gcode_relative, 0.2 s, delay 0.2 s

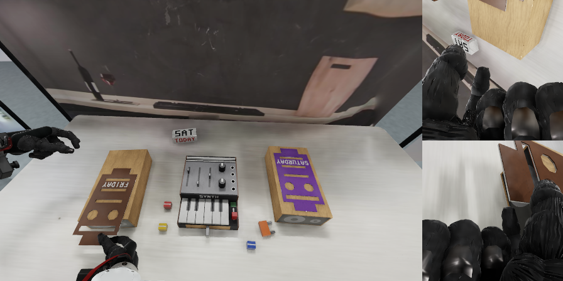R 281 284 80, 69 72 1, -1 0 100, 31, tips -7 -121 184, -11 -168 184, -4 -125 121, 9 -128 111, 20 -126 100. L 498 406 212, 13 -94 -32, 82 29 -50, 22, tips 4 124 185, -2 164 183, 1 124 124, 13 124 111, 23 124 101. Camera 162 -14 613, 67 1 -74, 1 -100 -1

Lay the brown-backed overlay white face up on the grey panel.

T1 G91 G1 X5.3 Y6.3 Z0.0 A-0.1 B-0.2 C-0.4 S0.0
T1 M100 (thumb) 10.7 -13.1 -7.1
T1 M100 (index) 6.6 11.6 -6.3
T2 G91 G1 X0.0 Y0.0 Z0.0 A0.0 B0.0 C0.0 S26.1
